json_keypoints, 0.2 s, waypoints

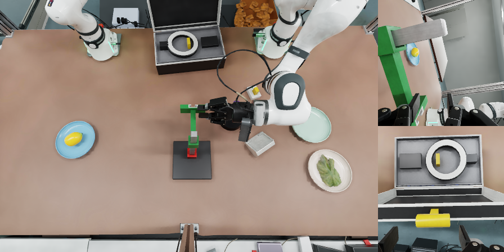R -166 -12 396, 19 5 -98, 10 -99 -3, 89. L 545 55 313, -10 -98 -14, -25 -12 96, 45. Camera 820 19 943, -33 -1 -94, 0 100 -1
{"right": {"points": [-188.6, -17.7, 513.4, -171.0, 42.5, 397.6, -160.6, -65.8, 394.0]}, "left": {"points": [556.3, 172.9, 330.5, 536.8, 50.9, 344.3, 552.9, 58.5, 281.9]}}

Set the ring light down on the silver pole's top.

{"right": {"points": [-191.8, -15.6, 516.3, -174.7, 40.8, 398.5, -163.3, -67.4, 398.5]}, "left": {"points": [509.9, 170.3, 354.0, 485.3, 48.4, 351.8, 511.7, 61.5, 293.8]}}
